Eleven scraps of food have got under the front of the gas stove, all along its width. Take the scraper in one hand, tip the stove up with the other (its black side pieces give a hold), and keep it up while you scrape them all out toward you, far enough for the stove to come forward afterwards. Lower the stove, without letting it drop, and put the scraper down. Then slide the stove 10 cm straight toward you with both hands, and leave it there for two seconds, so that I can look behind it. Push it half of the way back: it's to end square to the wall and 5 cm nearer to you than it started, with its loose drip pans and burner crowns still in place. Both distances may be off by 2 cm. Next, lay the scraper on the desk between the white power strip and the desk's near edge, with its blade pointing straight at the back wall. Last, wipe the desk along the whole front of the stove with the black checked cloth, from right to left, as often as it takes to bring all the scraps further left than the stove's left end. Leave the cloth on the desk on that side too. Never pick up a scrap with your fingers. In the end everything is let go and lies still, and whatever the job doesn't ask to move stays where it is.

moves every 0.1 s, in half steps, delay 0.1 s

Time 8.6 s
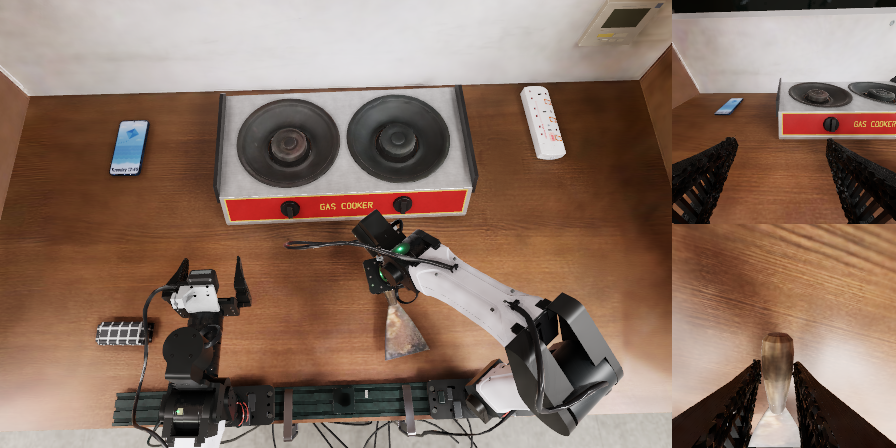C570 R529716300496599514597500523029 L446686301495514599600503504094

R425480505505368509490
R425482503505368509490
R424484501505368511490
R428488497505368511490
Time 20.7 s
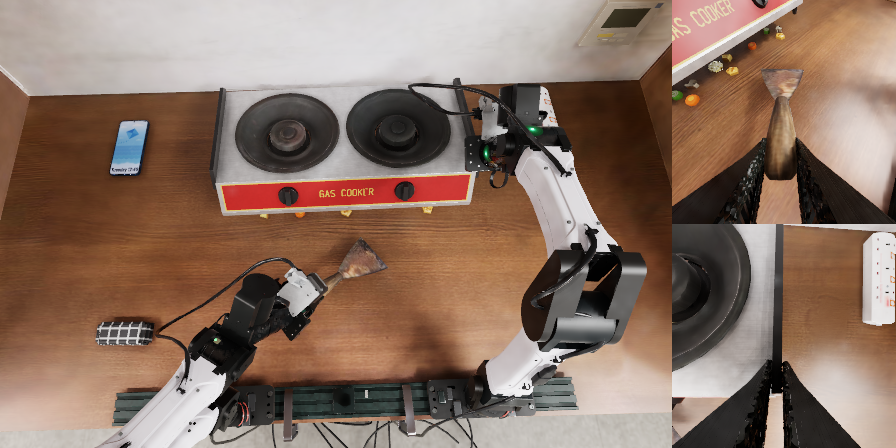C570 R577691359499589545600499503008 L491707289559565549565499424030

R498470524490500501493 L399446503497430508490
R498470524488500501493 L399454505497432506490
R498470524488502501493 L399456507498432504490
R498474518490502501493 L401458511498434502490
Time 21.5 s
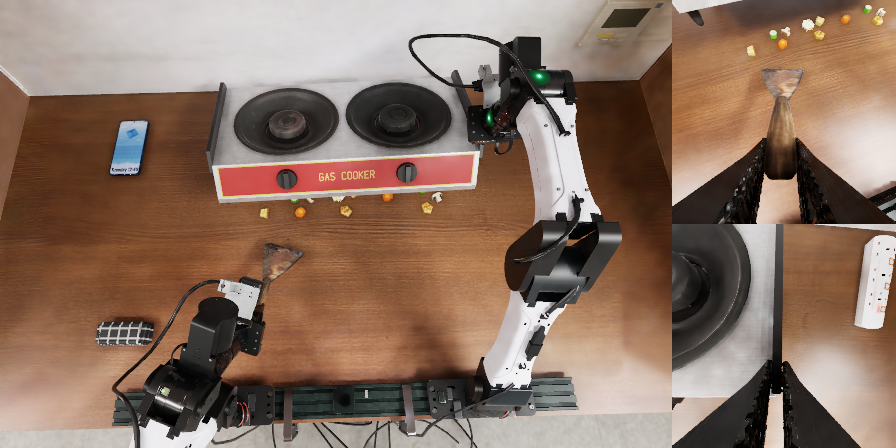C570 R576684365500595532600499505008 L463702283519576562596498473030

R497496492 L440470517502462504490
R499496492 L456472516502472504490
R499496492 L465474515502478504490
R499496492 L475478512502484504490
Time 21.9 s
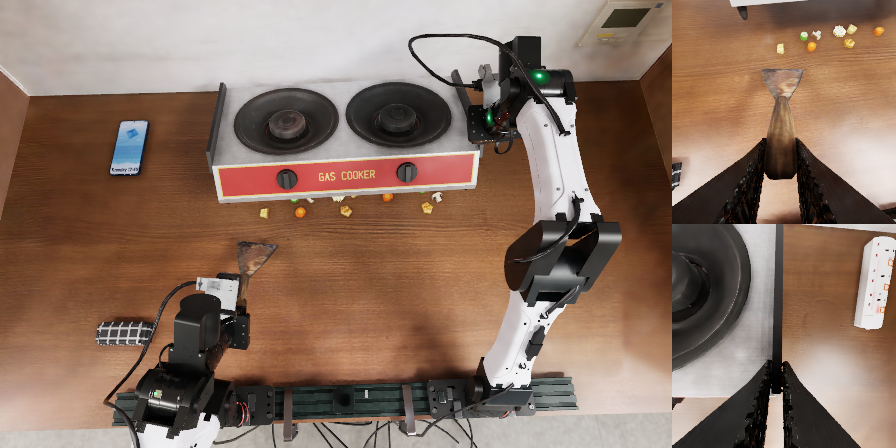C570 R576684366500595532600499505008 L455700284509577563599498489030

R497496492 L481480510504488504490
R499496492 L485480511504492504490
R499496494 L485480511504492504490
R498496496 L487480511504492504490
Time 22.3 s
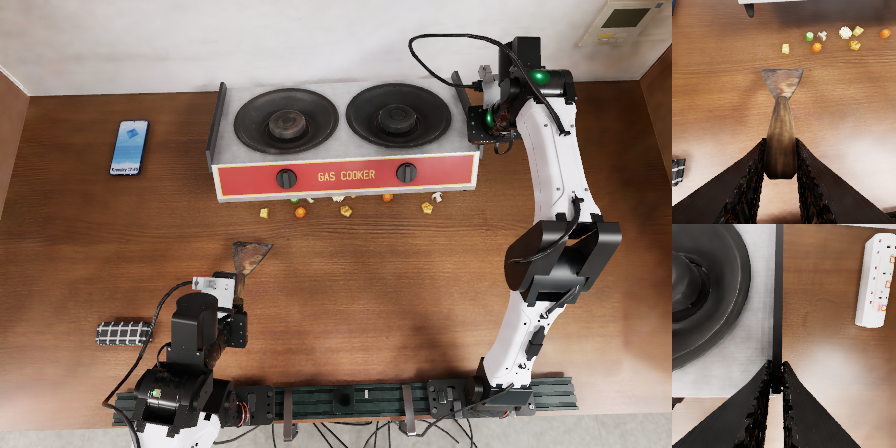C570 R576684365500595532600499504008 L454700284507577563600498491030

R498496496 L489480509504492504490
R498496496 L489484509504494504490
R498496496 L491490505502494502490
R498496496 L496496504
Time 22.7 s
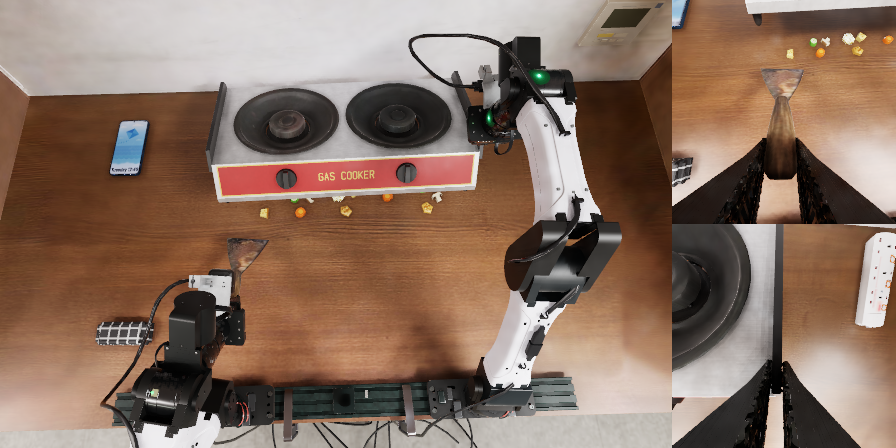C570 R576684365500595532600499504008 L453698285505576564600499493030

R498496496
R498496496
R498496496
R498496496
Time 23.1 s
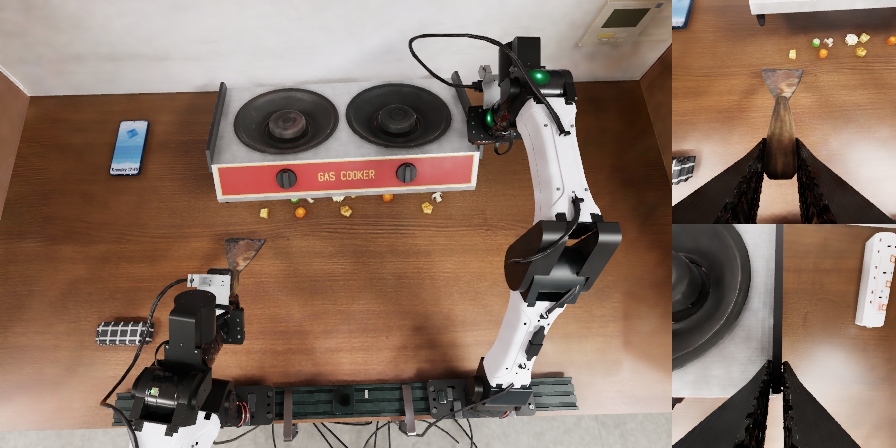C570 R576684365500595532600499504008 L452698285503577564600500495030

R498496496
R498496496 L513506533492502501490
R500496498 L524514566484502503490
R500496498 L538520612484500503490
R500496498 L546520639492496501490
R500496498 L539516626498496500490
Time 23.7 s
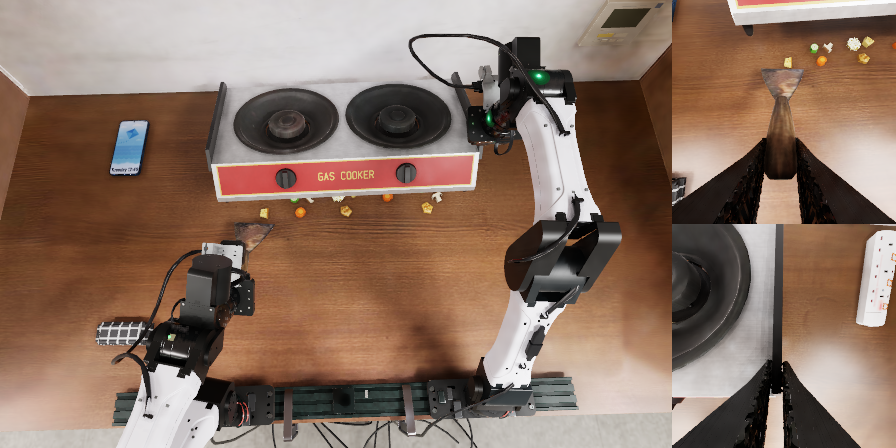C570 R576684365499595531600499504008 L457699300503580559600500494030

R500496498 L529518599500498498490
R500496498 L514530545496500498490
L507542509490502499490
L506526480490502499490
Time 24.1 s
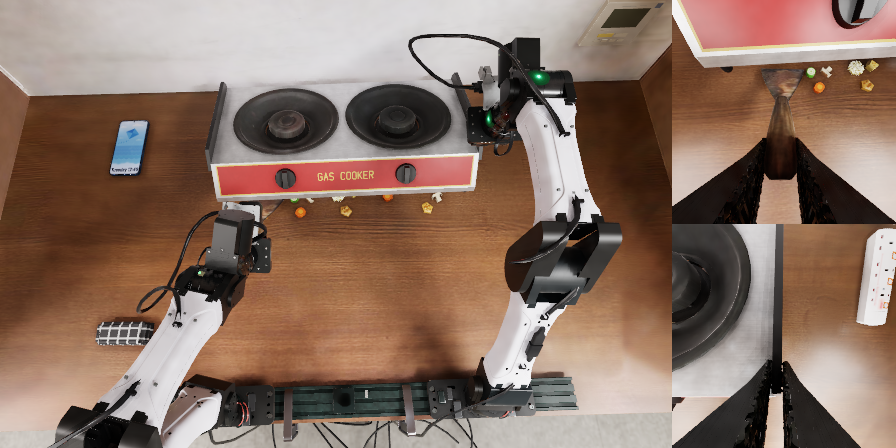C570 R576684364499595531600500503008 L461703316503581558600500495030

L509504471494502495490
L507490440490500495490
L506480414488500497490
L502476390484498497490
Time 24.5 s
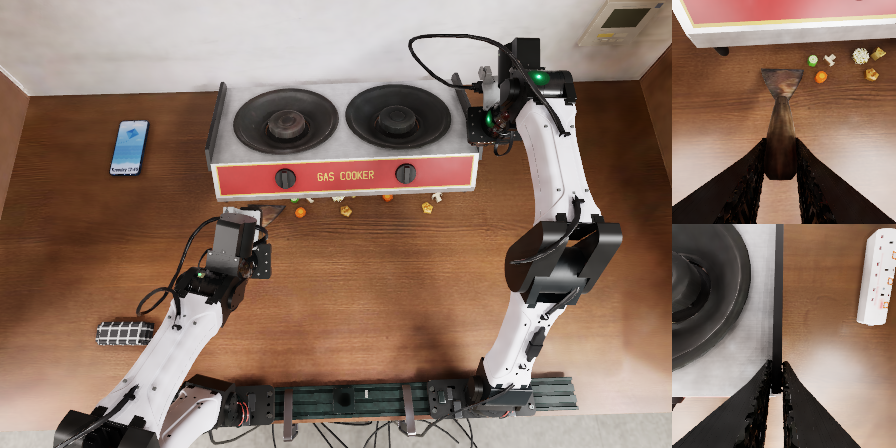C570 R576684364499595531600500503008 L461703310503584553600499496030

L495480375482496498490
L492486367482494498490
L490488369484492499490
L489498377486492499490
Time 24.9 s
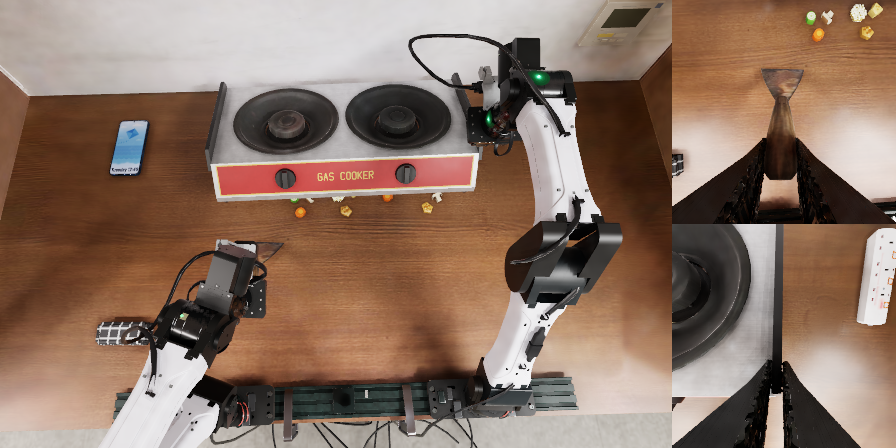C570 R576684364499595531600500503008 L461698288503590543600499496030

L488504388486492501490
L489506419492492501490
L487504445496492504490
L494498479505498507490
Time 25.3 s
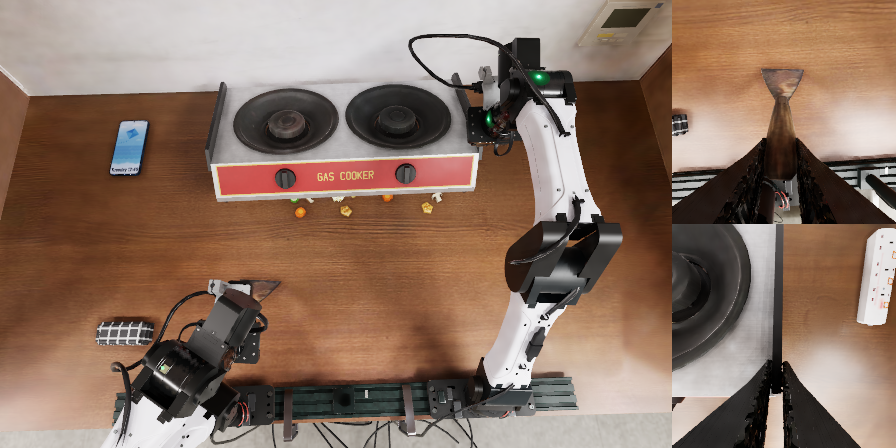C570 R576684364499595531600500503008 L460696270503593537600499495030

L502492502513504509490
L514496541515508507490
L525502575516508505490
L536520614513510507490
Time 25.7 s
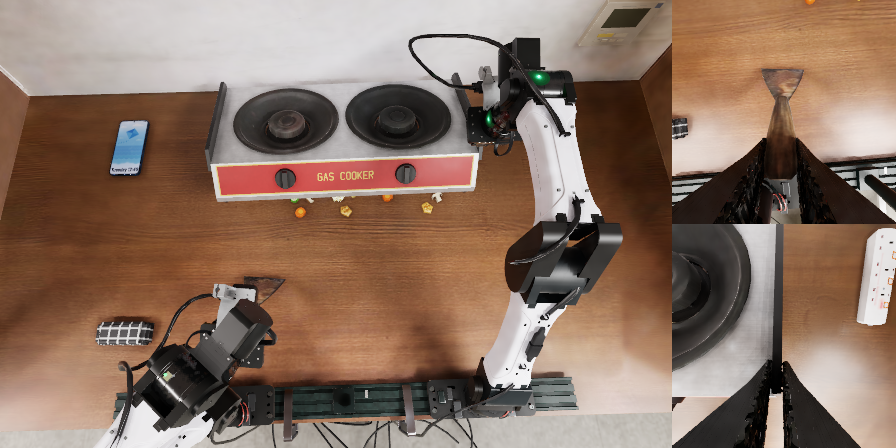C570 R576684364499595531600500503008 L464695273504590543600499493030

L540538634509514511490
L539550644513514511490
L537556642517514512490
L536550628521514508490
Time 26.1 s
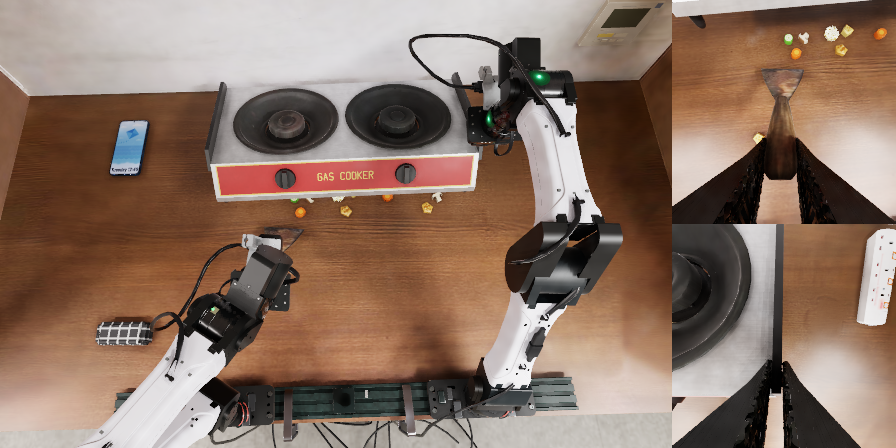C570 R576684364499595531600500503008 L472699296504585552600500492030

L532550611522512506490
L523546578516510505490
L517544552508508503490
L508540521500506502490
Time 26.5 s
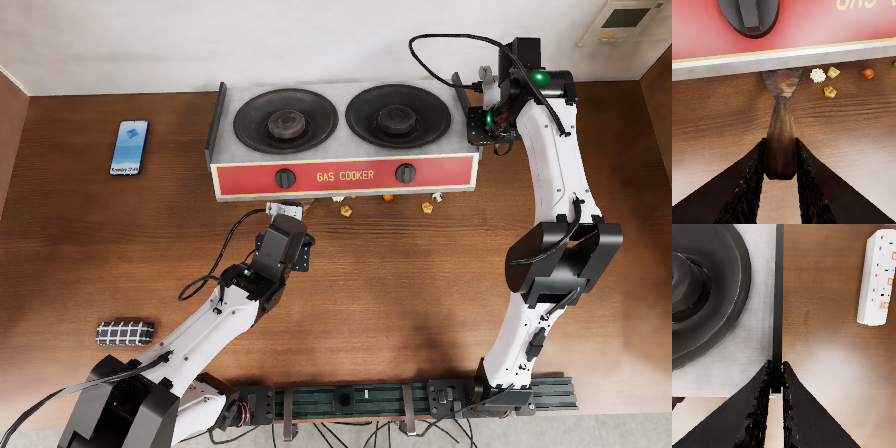C570 R576684364499595531600500503008 L480705319509575565599499488030

L506534503494504501490
L504512482492504499490
L507494470492502497490
L500478432486502497490
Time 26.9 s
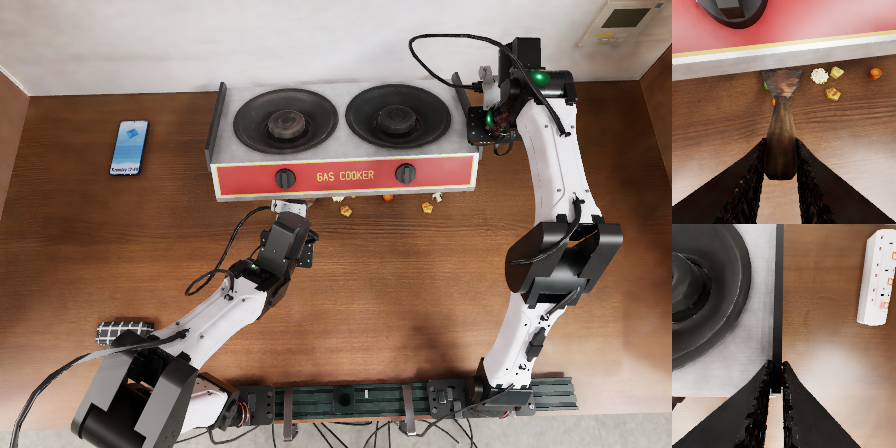C570 R576684364499595531600500503008 L481709322509575565599499488030

L493468399480500496490
L488464368476498496490
L485466354474494494490
L480472342476490494490
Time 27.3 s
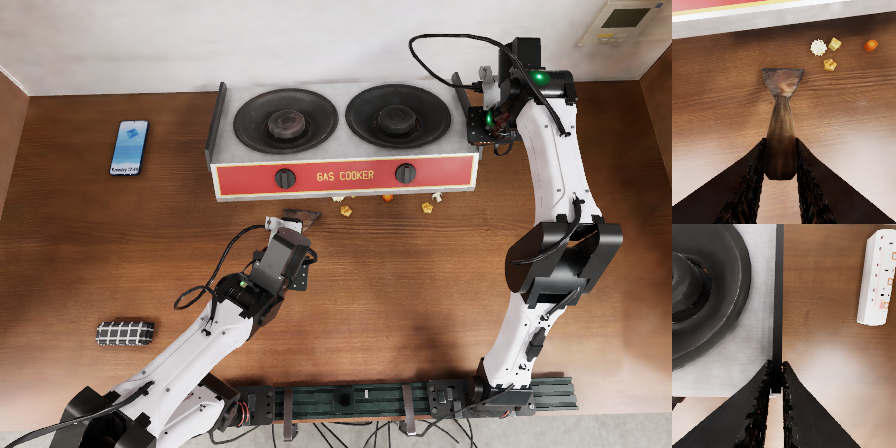C570 R576684364499595531600500503008 L479704304507584554599500487030

L479480339476488496490
L477488355482488496490
L476498371486488499490
L478498410494490499490
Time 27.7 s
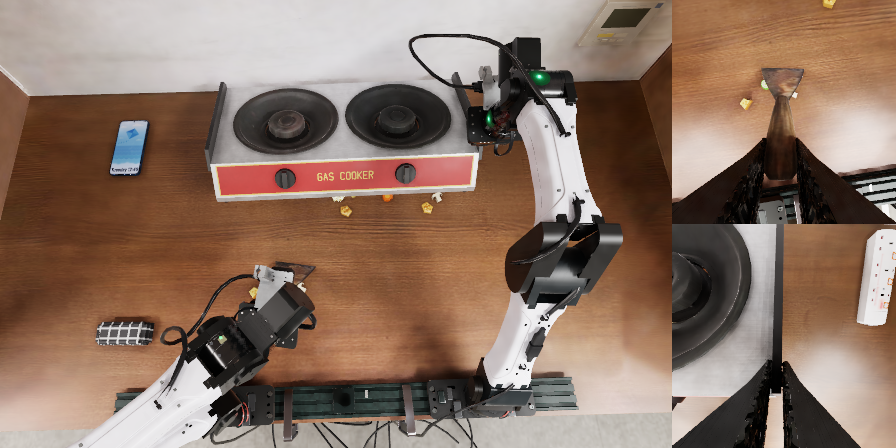C570 R576684364499595531600500503008 L476699279507591542599499486030

L479498442500490502490
L491490489511496507490
L504482518519504510490
L528482565519512508490
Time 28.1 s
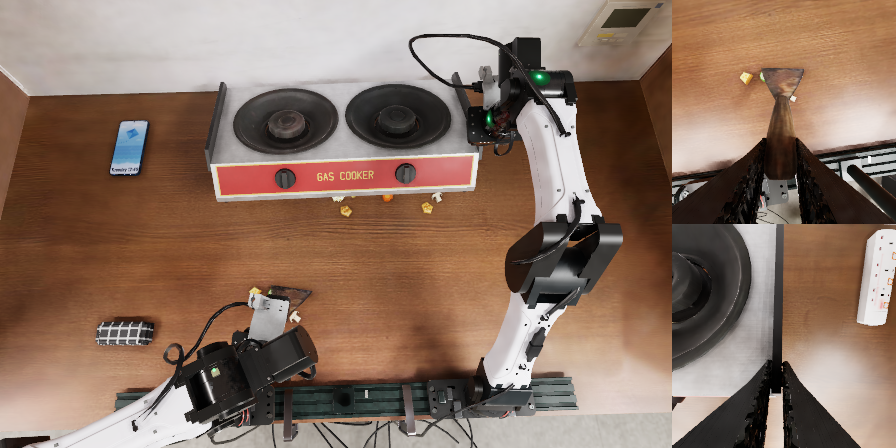C570 R576684364499595531600500503008 L475697267506592540599500485030

L550490595515520507490
L558506632515522511490
L563520646513524513490
L561526644515524509490
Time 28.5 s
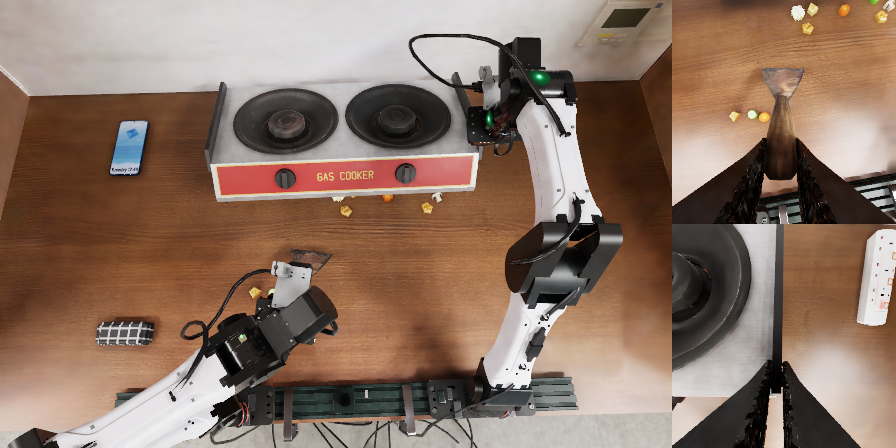C570 R576684364499595531600500503008 L485695282509587549599499484030

L560526634516522505490
L545518597514518503490
L534512569512514501490
L515506532508510501490
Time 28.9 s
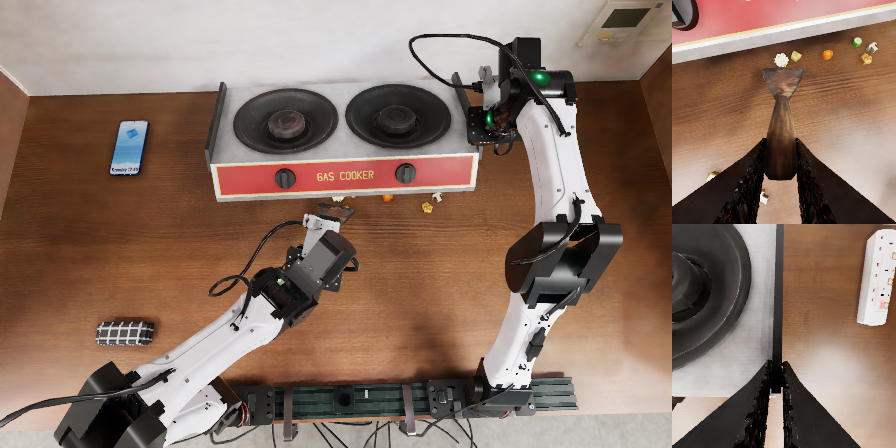C570 R576684364499595531600500503008 L497699309513580558598500479030

L505502512502508502490
L498504500500506504490
L498504500500506502490
L498504500
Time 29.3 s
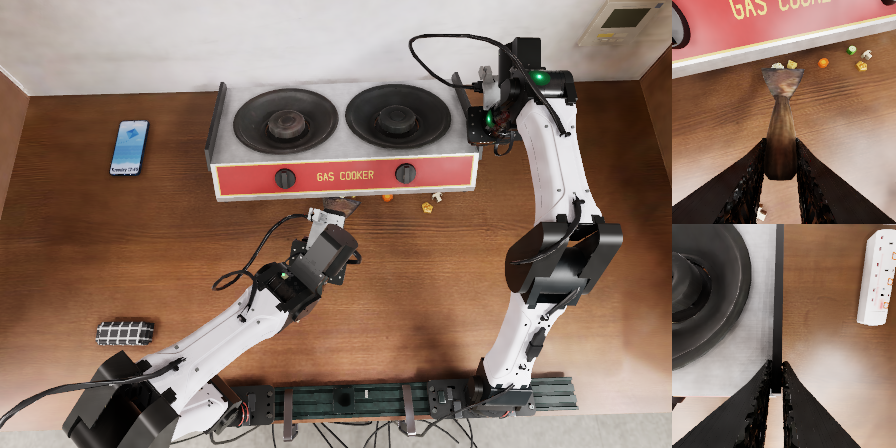C570 R576684364499595531600500503008 L498699311514578560597500477030

L498504500
L498506498
L498504498
L498504498
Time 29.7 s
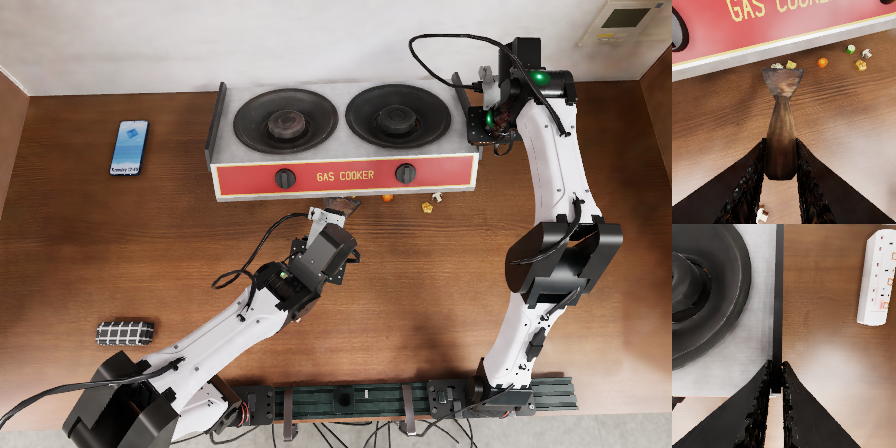C570 R576684364499595531600500503008 L498699312515578560597500475030

L498504498
L498504498
L498504498
L498504498
L498504498
L496504498
L496504498
L496504498
L498504498
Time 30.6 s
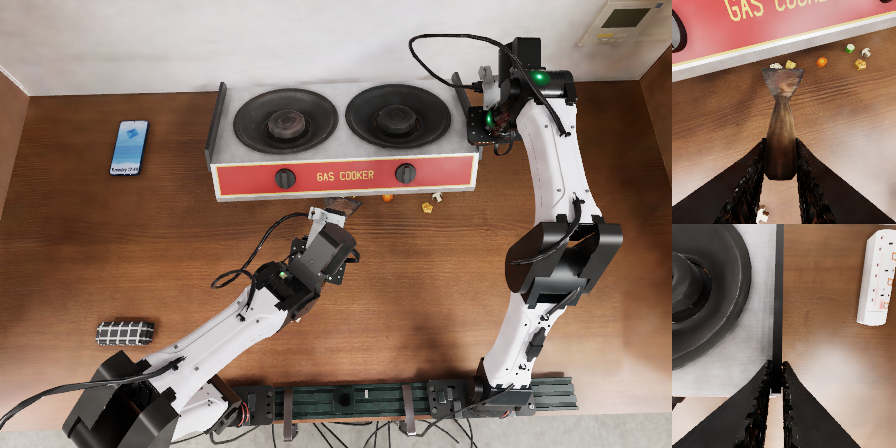C570 R576684364499595531600500503008 L498699312516579560597500474030

hold
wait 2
L497520510500500504490
L492538519499500508490
L500552546503500508490
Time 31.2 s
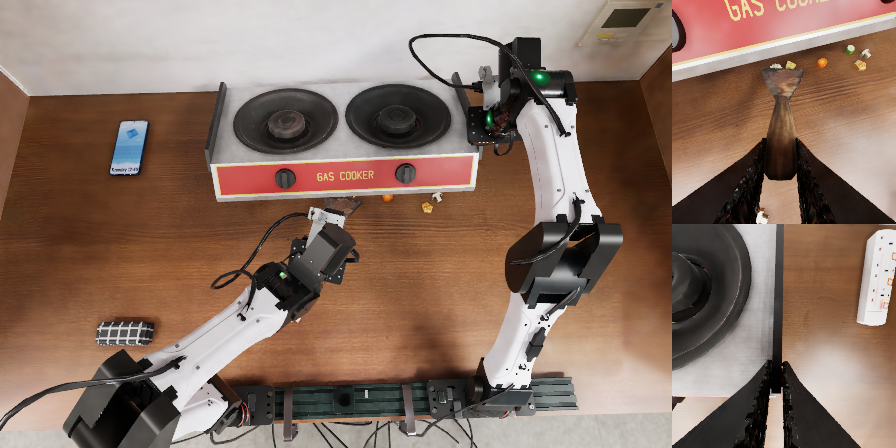C570 R576684364499595531600500503008 L498700313516578561597500475030

L508556565509502507490
L514550564512502503490
L514546549508502501490
L512538523502502500490
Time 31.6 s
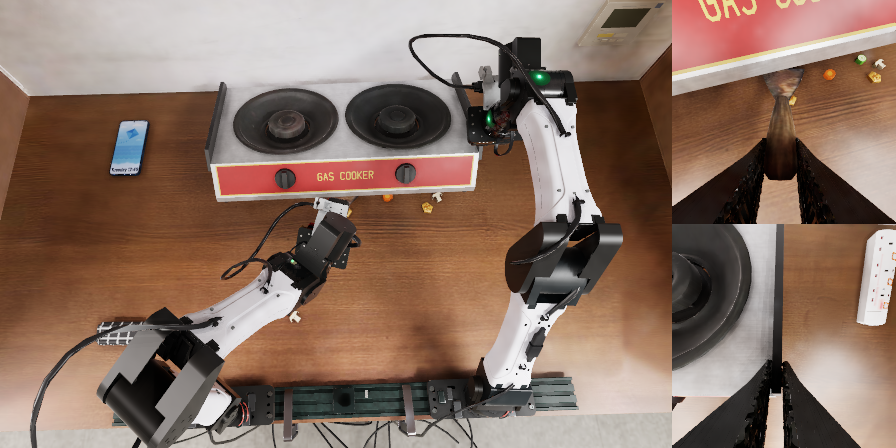C570 R576684364499595531600500503008 L500707322516574565597501475030

L514532503496502500490
L512508479492502497490
L511492465488502495490
L499474426478500496490
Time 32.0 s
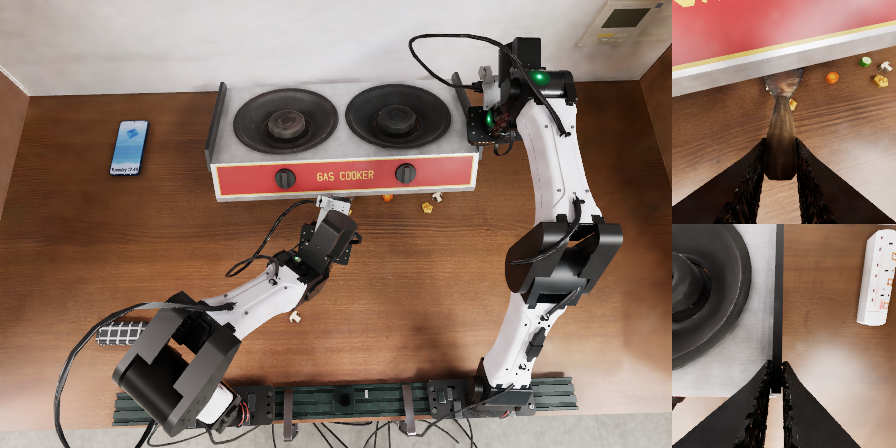C570 R576684364499595532600500503008 L501711325516573566597500476030

L490460393472500497490
L485450360466500497490
L478452343464496497490
L473456335464494497490
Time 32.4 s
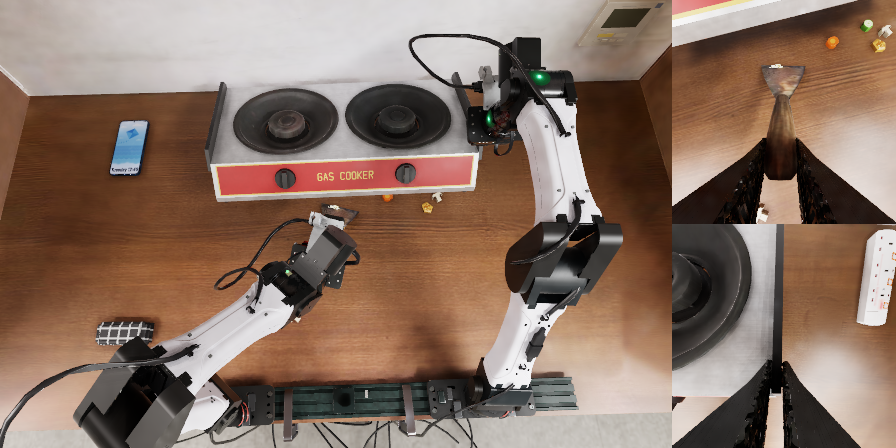C570 R576684364499595532600500503008 L497706310513583554597501476030

L469462334466492497490
L468470350472492499490
L468476365476492500490
L476480409486492501490
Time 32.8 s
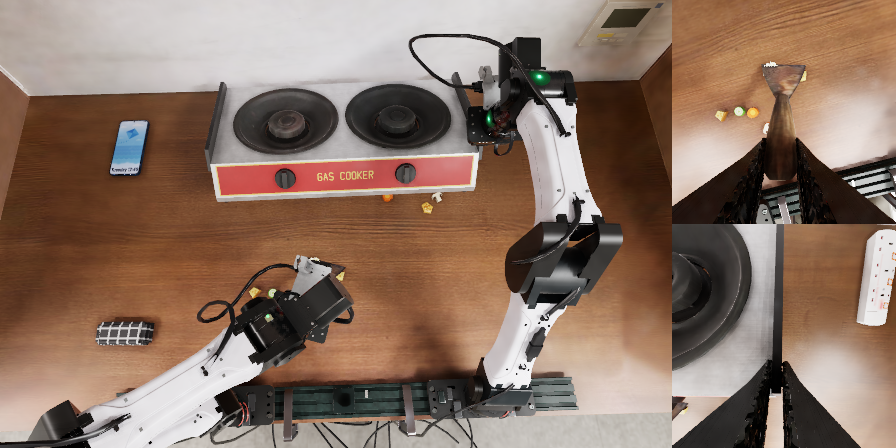C570 R576684364499595532600500503008 L489699278508594534596502474030

L485478446496492502490
L499476492508496503490
L508468523518502504490
L535468561524510502490
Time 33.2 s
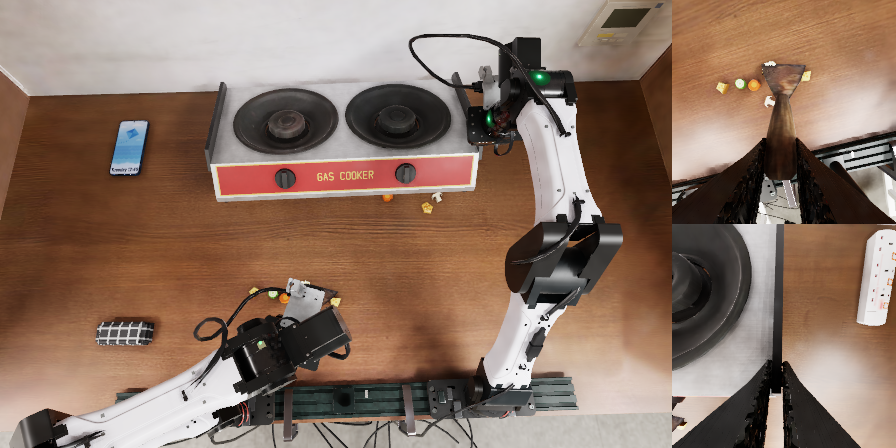C570 R576684364499595532600500503008 L486697269506595531597503474030

L558470592526518502490
L582492630524522500490
L592510653522524500490
L595524665524524500490
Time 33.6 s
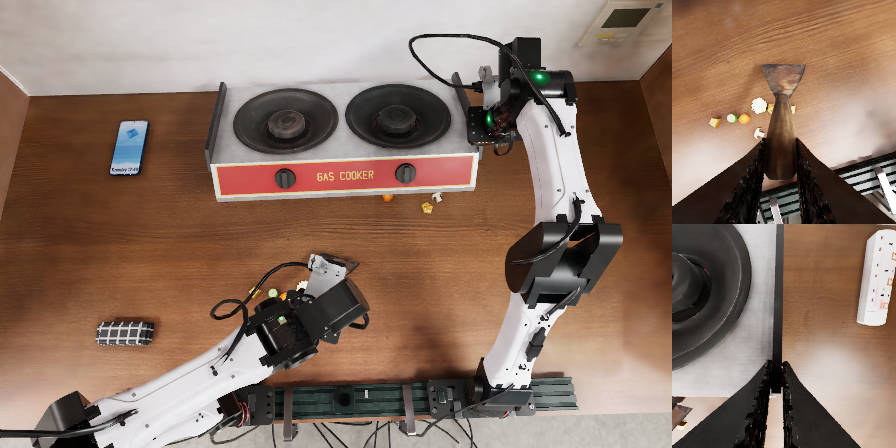C570 R576684364499595532600500503008 L498697285512591541595501470030

L597530664526524498490
L591526649529522495490
L584524634529520493490
L562524596521514494490
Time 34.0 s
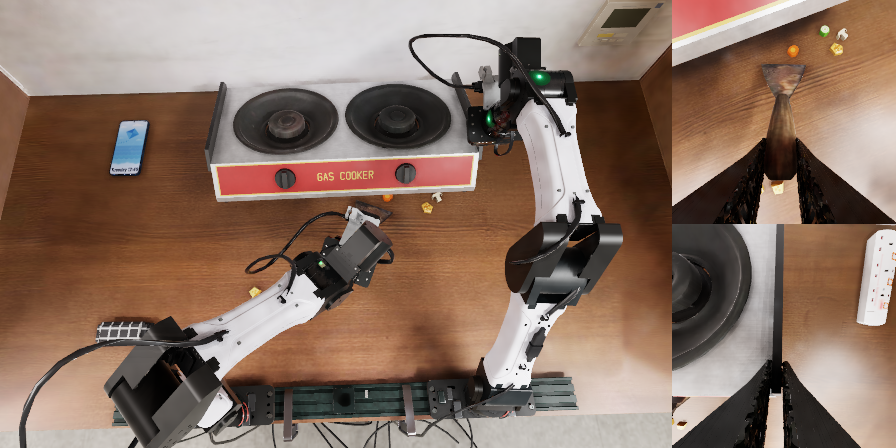C570 R576684364499595532600500503008 L514704313521582553593501463030

L546526568512510497490
L529524529502506498490
L525522508498504498490
L518500484492504497490
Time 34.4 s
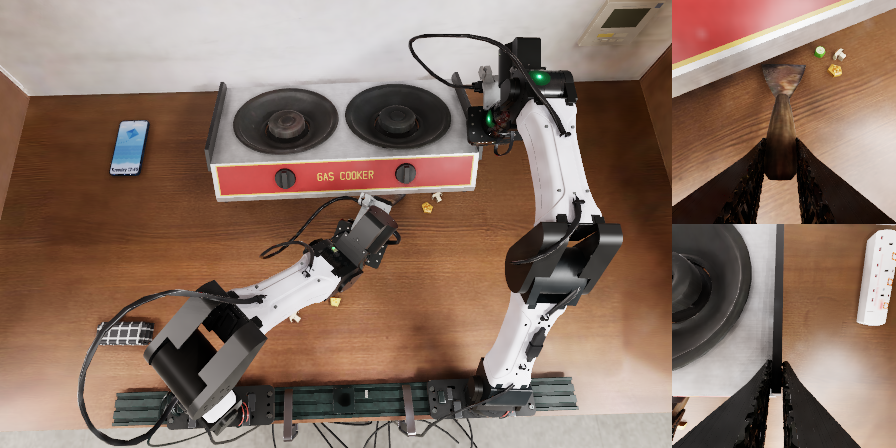C570 R576684364499595532600500503008 L520710323524578558592501460030

L515486467490504497490
L496468433480502500490
L481450400472502501490
L470440371466502503490
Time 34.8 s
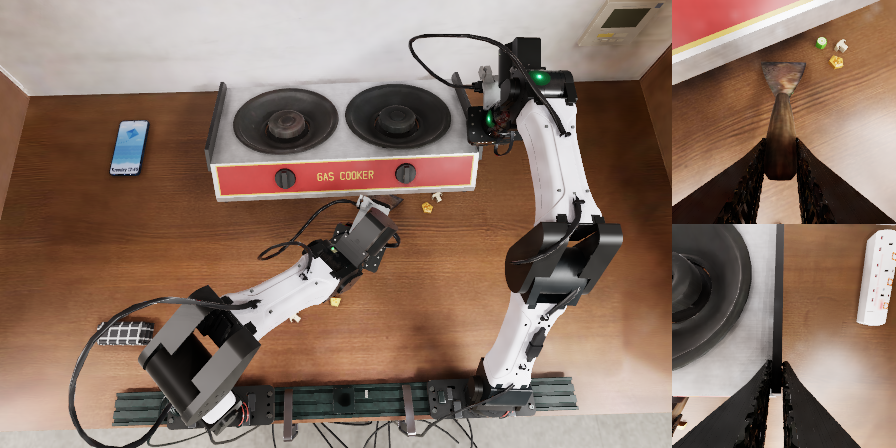C570 R576684364499595532600500503008 L517708317521582552592502460030

L463438358464500503490
L455442351463498505490
L453446351463496505490
L456456367467496507490
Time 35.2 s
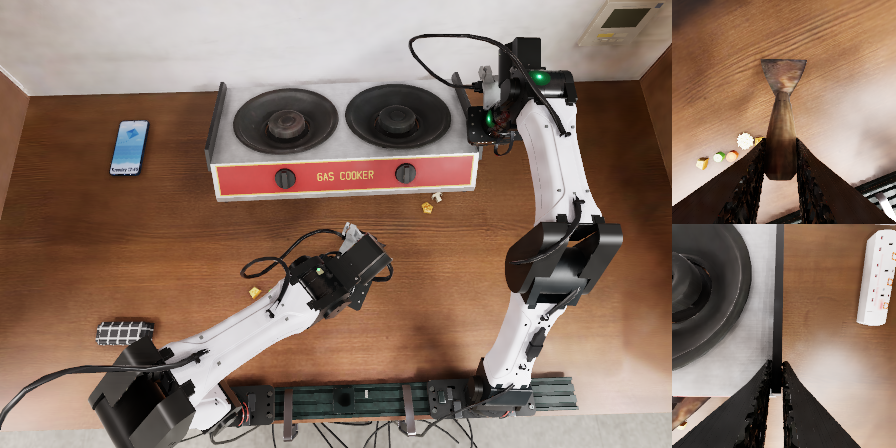C570 R576684364499595532600500503008 L506700292513594531591502458030

L460462384471496505490
L473466425484496505490
L484468458494496503490
L508466499510500499490
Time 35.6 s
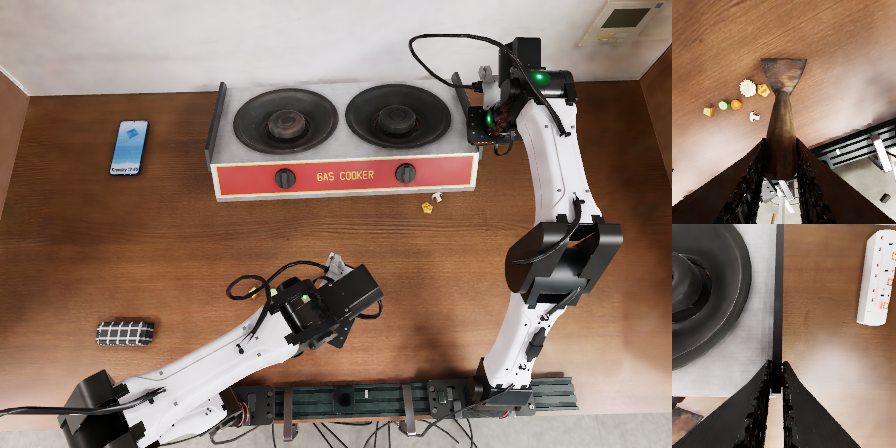C570 R576684364499595532600500503008 L498696275505598517591503458030

L528460525522506496490
L560466568533508491490
L587476602537510487490
L613502631535512489490
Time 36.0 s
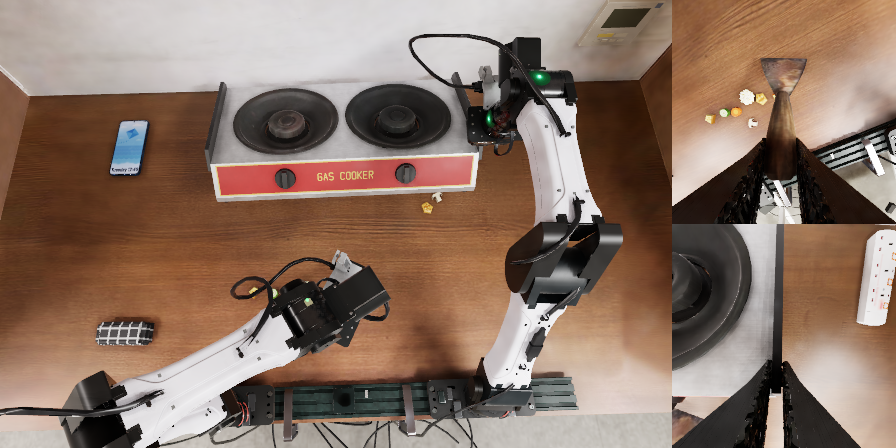C570 R576684364499595532600500503008 L501693277508597523590502457030

L622522642535516491490
L619530645535514489490
L612528637535514489490
L585512606529508489490
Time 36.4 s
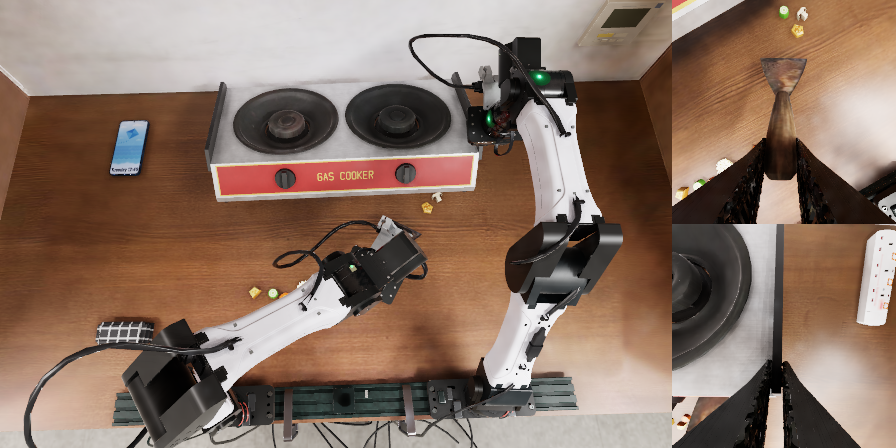C570 R576684364499595532600500503008 L524698300522589540588500452030

L563498582525504490490
L534488547516502495490
L519482530510500499490
L510484519508500501490
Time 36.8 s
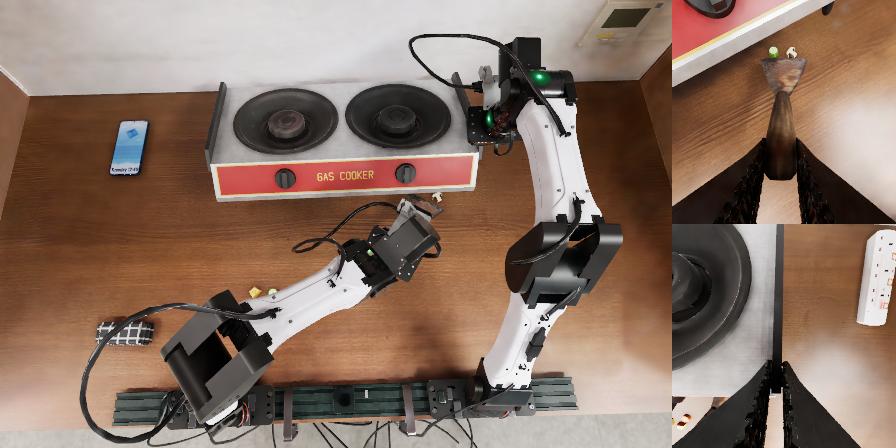C570 R576684364499595532600500503008 L535702313530582549586499448030

L508484517506500501490
L507486517506500501490
L508486517506498501490
L505490512
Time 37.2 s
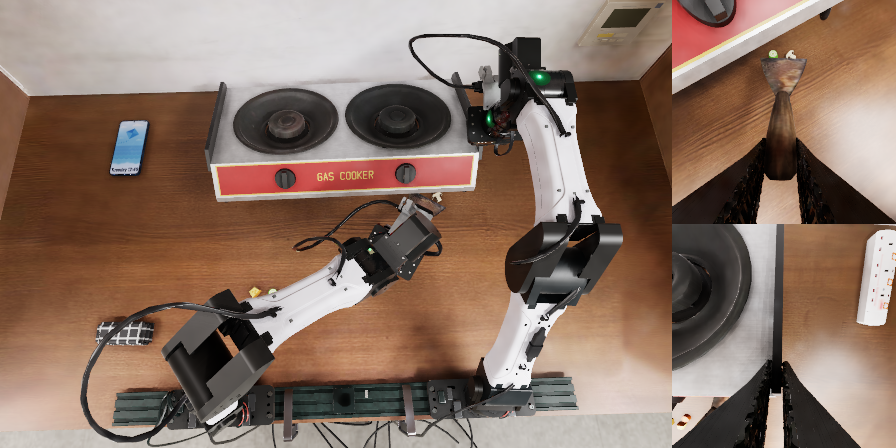C570 R576684364499595532600500503008 L536701314531582549585499448030

L503494506
hold
hold
hold
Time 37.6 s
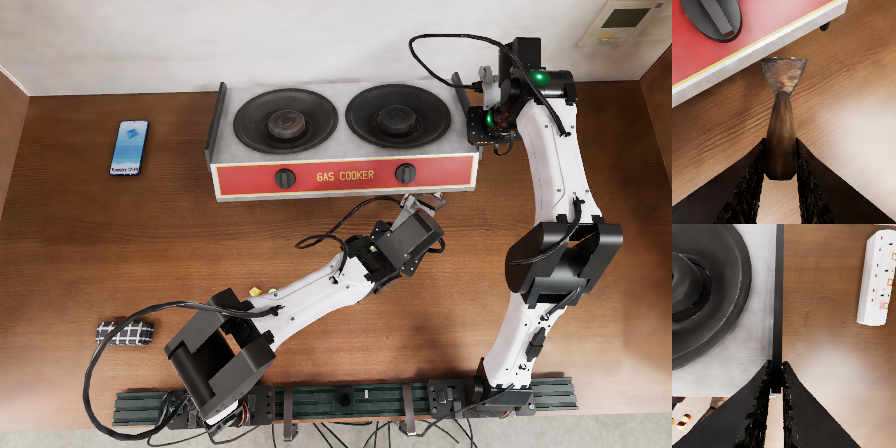C570 R576684364499595532600500503008 L537700316530580551586501449030

hold
hold
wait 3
L509520509498502500490
L518538518496504500490
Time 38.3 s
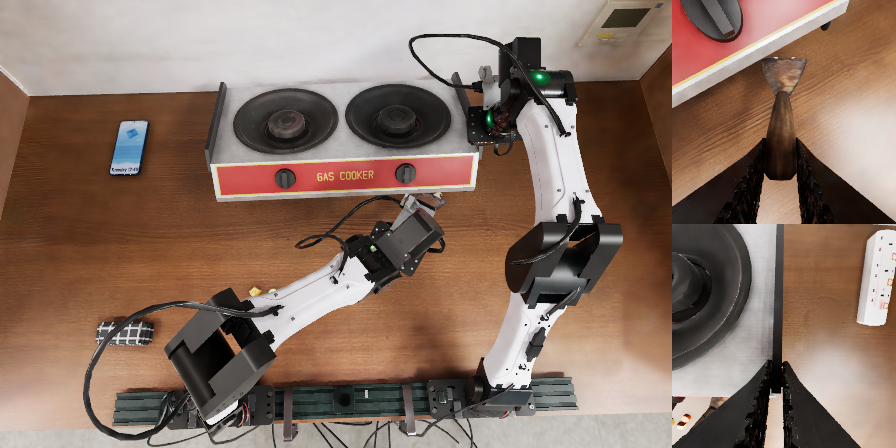C570 R576684364499595532600500503008 L537700316530581551586501449030

L531546539500504498490
L537540558505504494490
L537530554505504490490
L532526541503504490490
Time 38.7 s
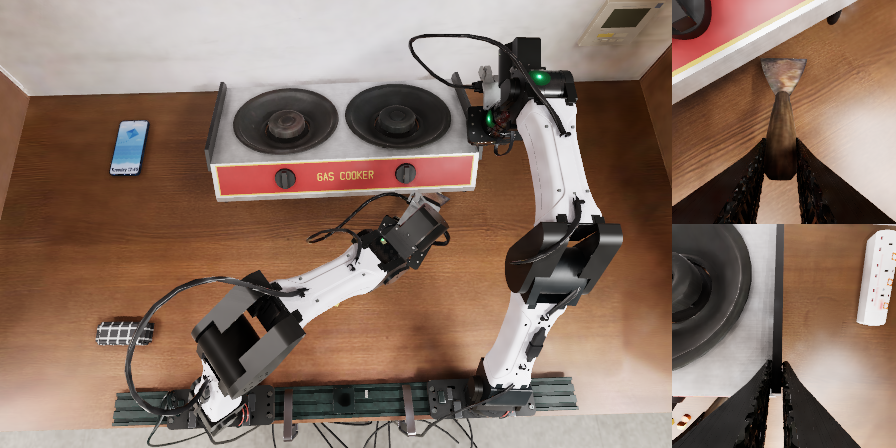C570 R576684364499595532600500503008 L541707321529580552586502448030

L521530510497504494490
L513532489490504495490
L505508468486504495490
L500488452482504494490
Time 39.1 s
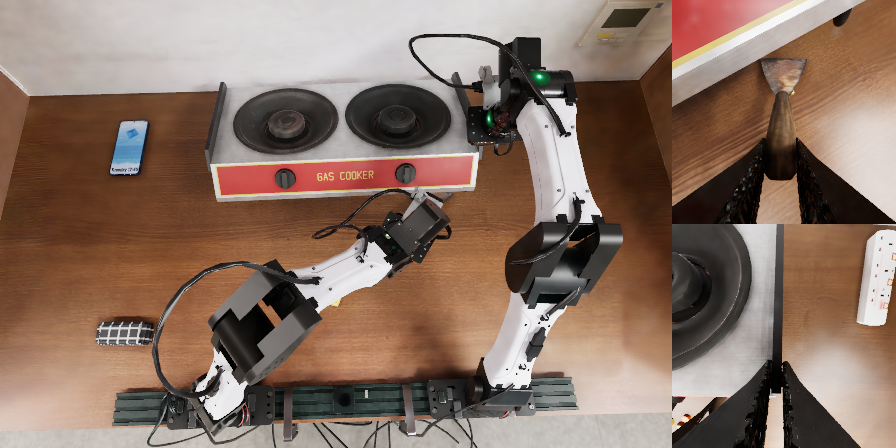C570 R576684364499595532600500503008 L544712326531579553585501448030

L476464413472502501490
L455442379461502506490
L438428348453502510490
L431424333451500510490
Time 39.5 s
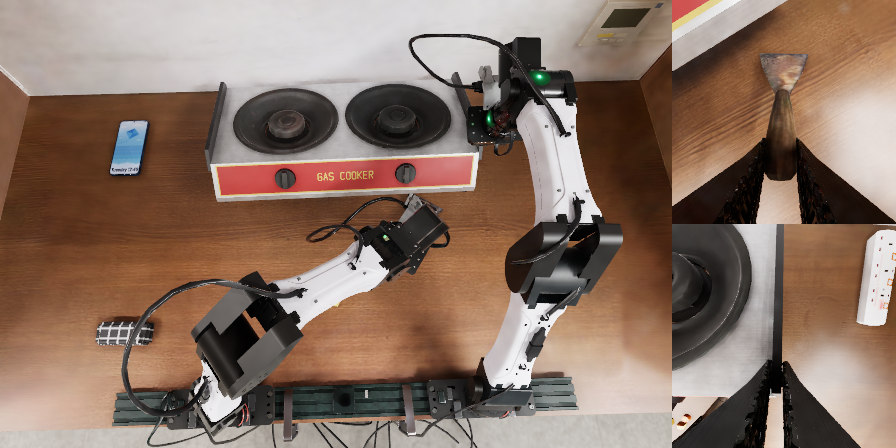C570 R576684364499595532600500503008 L537708317524587544586502449030

L425426330451498510490
L425432332451496510490
L431444351455494510490
L436454370461494510490
